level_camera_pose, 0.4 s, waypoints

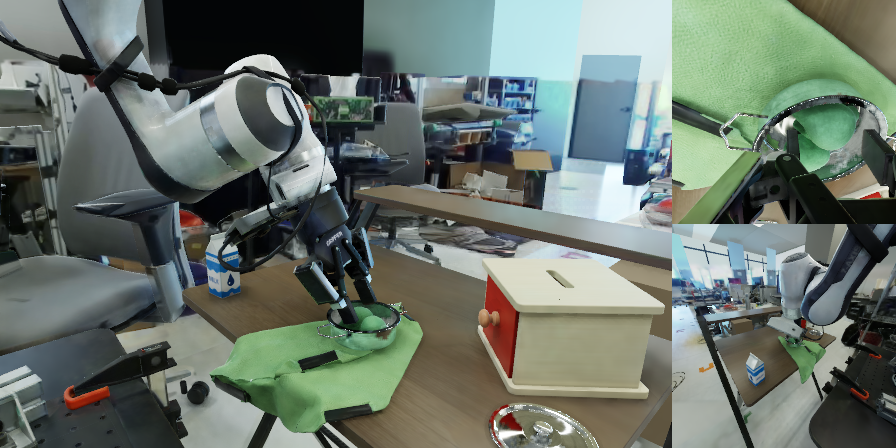R 31 264 554, 40 91 -11, 52 -13 84, 50. Camera 309, 0 26 97, 100 0 0
R508566388540591489552487584050

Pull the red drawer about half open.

R520557382539592493532494594050
